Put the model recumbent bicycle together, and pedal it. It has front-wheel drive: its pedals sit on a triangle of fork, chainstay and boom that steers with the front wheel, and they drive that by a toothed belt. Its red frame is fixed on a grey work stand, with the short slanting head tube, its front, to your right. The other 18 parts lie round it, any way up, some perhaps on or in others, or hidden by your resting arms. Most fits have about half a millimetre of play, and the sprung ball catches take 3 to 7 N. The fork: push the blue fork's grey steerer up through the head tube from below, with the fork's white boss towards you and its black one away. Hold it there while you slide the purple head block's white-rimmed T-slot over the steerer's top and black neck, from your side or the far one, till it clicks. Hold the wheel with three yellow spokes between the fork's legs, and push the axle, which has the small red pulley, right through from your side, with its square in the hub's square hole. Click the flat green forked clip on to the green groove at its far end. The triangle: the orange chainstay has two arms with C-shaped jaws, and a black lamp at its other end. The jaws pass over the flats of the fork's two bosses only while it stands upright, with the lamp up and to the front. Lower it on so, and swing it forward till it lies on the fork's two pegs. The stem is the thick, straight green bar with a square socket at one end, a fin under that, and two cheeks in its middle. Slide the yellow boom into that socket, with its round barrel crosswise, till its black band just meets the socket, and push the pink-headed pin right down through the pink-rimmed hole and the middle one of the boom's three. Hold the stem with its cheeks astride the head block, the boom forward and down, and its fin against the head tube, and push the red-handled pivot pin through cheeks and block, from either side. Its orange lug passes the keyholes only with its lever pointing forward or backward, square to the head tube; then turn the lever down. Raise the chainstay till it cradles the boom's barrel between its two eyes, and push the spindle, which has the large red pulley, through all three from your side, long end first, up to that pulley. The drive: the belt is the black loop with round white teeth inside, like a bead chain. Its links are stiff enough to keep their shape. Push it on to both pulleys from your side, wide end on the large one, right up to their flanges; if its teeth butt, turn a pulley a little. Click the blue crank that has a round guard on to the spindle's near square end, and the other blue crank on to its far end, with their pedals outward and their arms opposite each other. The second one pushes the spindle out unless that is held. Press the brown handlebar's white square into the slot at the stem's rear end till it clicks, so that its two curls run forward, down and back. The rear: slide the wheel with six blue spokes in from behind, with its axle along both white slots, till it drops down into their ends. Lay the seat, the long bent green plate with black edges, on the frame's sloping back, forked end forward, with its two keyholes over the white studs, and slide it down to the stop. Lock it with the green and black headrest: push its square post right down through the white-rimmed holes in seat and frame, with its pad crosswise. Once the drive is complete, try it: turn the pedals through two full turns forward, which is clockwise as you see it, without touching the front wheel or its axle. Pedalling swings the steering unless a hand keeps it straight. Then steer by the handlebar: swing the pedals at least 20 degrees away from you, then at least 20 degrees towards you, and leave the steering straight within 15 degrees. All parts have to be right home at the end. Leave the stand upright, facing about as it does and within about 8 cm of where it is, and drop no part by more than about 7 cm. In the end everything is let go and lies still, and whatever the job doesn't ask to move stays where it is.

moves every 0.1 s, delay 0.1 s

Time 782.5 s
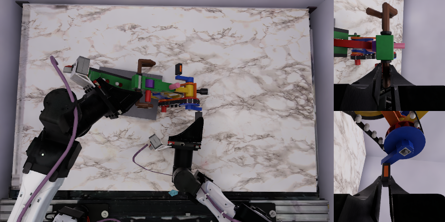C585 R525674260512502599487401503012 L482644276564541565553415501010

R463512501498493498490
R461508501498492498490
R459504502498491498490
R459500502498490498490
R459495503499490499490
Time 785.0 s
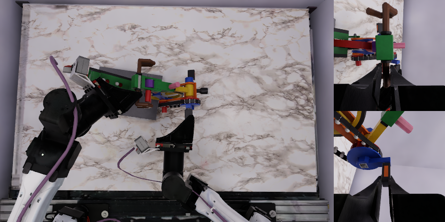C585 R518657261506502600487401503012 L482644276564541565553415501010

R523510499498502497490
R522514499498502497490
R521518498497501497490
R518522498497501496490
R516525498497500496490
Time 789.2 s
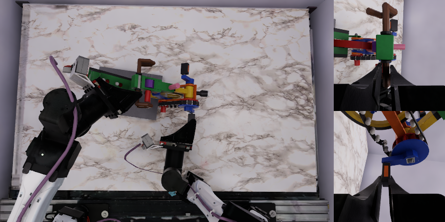C585 R521676259514503599486401505012 L482644276564541565553415501010

R482505502499490498490
R479504502499491498490
R476504502499491498490
R473503502499491498490
R469502502499491499490
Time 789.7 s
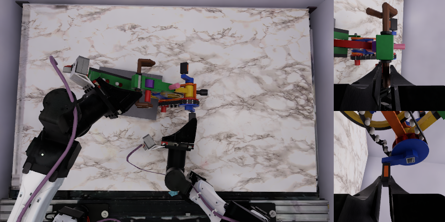C585 R521676260512503599486401505012 L482644276564541565553415501010

R467501501499491498490
R465499501499490498490
R463497501499490498490
R463495502499489499490
R464493502500490500490
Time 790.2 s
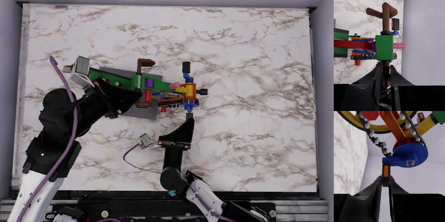C585 R518676260513504599485401506013 L482644276564541565553415501010

R467492501500491501490
R470492501500492501490
R474493501500492501490
R478495501501493501490
R483497500501494501490
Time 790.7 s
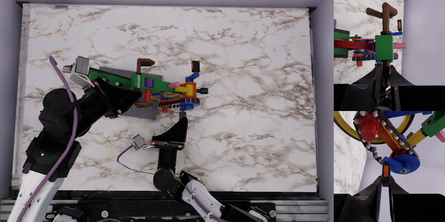C585 R513674260510504599484401506013 L482644276563541565554416501010

R485497500500495501490
R486498499500495501490
R486498499500495501490
R487498499500495501490
R489499500500496500490
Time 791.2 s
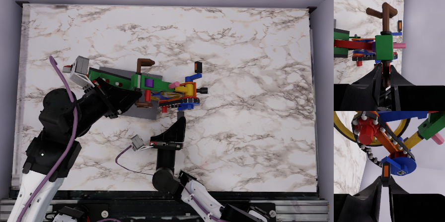C585 R511673260508503600485401505013 L482644276564541565553416501010

R493501500
R495503500
R496504500
R496504500
R496504500
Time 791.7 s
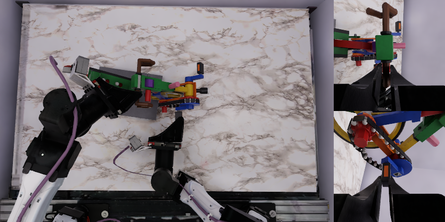C585 R510673260507503600486401504013 L482644276564541565553415501010

R497504500
R497504500
R497504500
R497504500
R497504500
R497503500
R497503500
R497503500
R497503500
R497503500
R498503500
R501501500500500500490
R504498500500502500490
R504499500500502500524
R504499500500502500524
R505499500500502500522
R516497500500509500500
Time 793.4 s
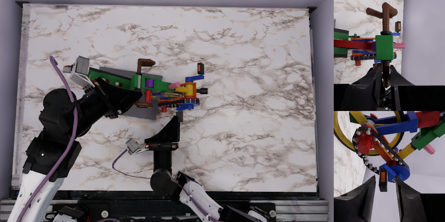C585 R505674260497504600485401503035 L482644276564541565553415501010

R524496501501513501500
R525496501501514501500
R524495501501514501500
R522495493501512501500
R518495486501510501500
